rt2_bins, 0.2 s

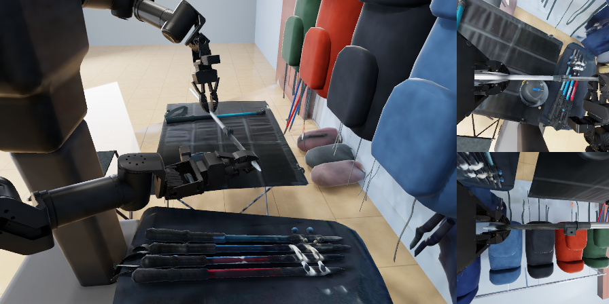R 504 -46 184, 95 30 0, 0 0 100, 13. L 394 284 190, 11 -32 -94, -95 -31 -1, 14. Camera 384 -659 627, 7 83 -56, 100 -8 0

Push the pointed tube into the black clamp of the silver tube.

0 122 148 128 128 128 127 255 128 128 128 128 128 128 255
